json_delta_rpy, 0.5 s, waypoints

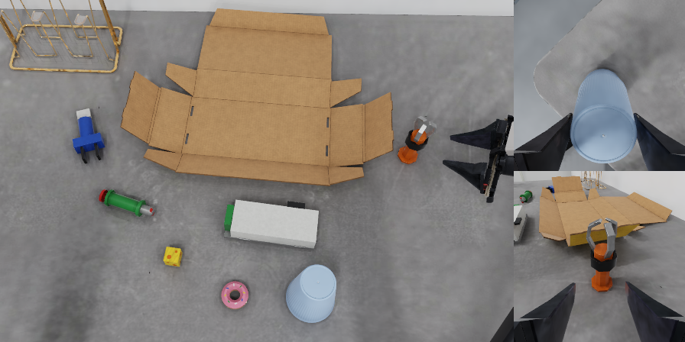R 443 -369 77, 38 84 -38, 91 -41 2, 53. L 196 529 144, 9 12 -99, 75 -66 -1, 63. Camera 1 -3 853, 45 -1 -89, 1 -100 1

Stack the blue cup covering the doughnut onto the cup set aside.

{"right": {"position": {"x": 7.4, "y": 6.4, "z": -21.7}, "rotation": {"roll": -0.3, "pitch": 1.7, "yaw": 3.2}, "grip": 0.59}, "left": {"position": {"x": 1.3, "y": 1.0, "z": -22.6}, "rotation": {"roll": 0.4, "pitch": -0.6, "yaw": 0.2}, "grip": 0.60}}
